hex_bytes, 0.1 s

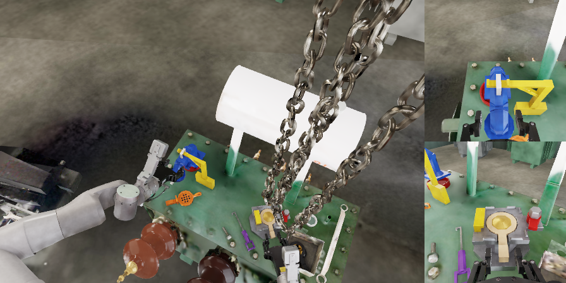R 203 1028 244, -13 35 93, 99 0 14, 35. L -134 938 464, 39 58 72, 89 -3 -46, 52. Camera 1107, 0 86 52, 100 0 0

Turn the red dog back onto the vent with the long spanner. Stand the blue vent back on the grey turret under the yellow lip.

8458287997EB7EA8007B0800800800800800800413
